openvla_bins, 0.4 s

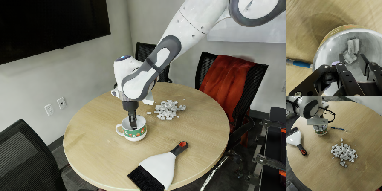R -42 152 814, 11 87 48, 8 48 -88, 31. Camera 581, -11 -87 -48

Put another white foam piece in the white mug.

132 86 108 128 124 126 94
